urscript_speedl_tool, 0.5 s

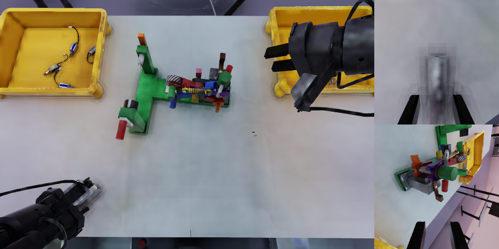R 178 371 254, -69 67 28, -62 -74 24, 29. L -289 578 -45, 12 96 25, 69 10 -71, 39. Camera 602, 0 96 29, 100 0 0

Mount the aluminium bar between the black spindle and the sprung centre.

speedl(in_tool([0.000, 0.000, 0.000, 0.00, 0.00, 0.00]), a=5) # right
rq_move(92) # right
speedl(in_tool([0.000, 0.000, 0.009, 0.00, 0.00, 0.00]), a=5) # left
rq_move(31) # left
